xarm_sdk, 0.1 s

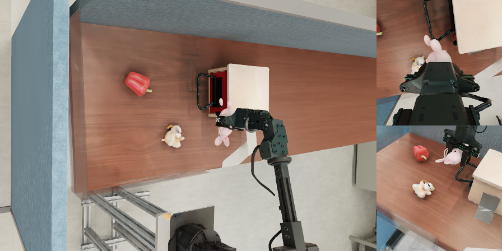R 326 -35 140, 1 -2 -100, -18 -98 1, 31. Camera 356 493 762, -5 -55 -83, 1 -83 55
arm.set_servo_cartesian([326.3, -34.5, 139.9, 179.2, -0.9, -10.1])
arm.set_gripper_position(493)

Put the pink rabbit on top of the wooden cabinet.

arm.set_servo_cartesian([337.3, -61.8, 139.6, 179.1, -0.7, -9.7])
arm.set_gripper_position(0)
